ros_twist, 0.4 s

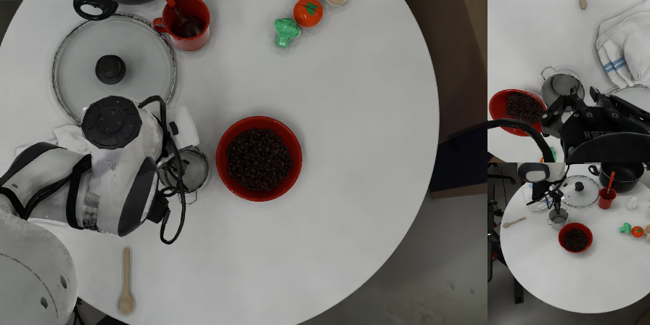R 541 -17 56, -1 -2 -100, 10 99 -2, 35. Camera 478 -192 979, 12 3 -99, 30 -95 1

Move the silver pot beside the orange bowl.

twist: {linear: {x: 0.000, y: 0.000, z: 0.000}, angular: {x: 0.00, y: 0.00, z: 0.00}}
gripper: {position: 0.034}
